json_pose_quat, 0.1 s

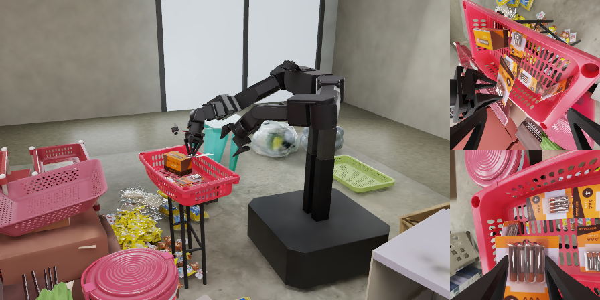R 598 70 172, 27 35 -90, 7 -94 -35, 42. L 460 168 221, 39 -52 -76, -36 67 -65, 93. Camera 1013 1695 797, -31 -89 -34, -94 33 0
{"right": {"position": [0.598, 0.070, 0.172], "rotation": [0.180, -0.973, -0.009, -0.142], "gripper": 0.042}, "left": {"position": [0.460, 0.168, 0.221], "rotation": [0.129, -0.248, 0.904, -0.325], "gripper": 0.093}}

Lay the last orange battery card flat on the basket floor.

{"right": {"position": [0.594, 0.058, 0.135], "rotation": [0.118, -0.983, -0.044, -0.133], "gripper": 0.031}, "left": {"rotation": [0.129, -0.247, 0.904, -0.325], "gripper": 0.094}}
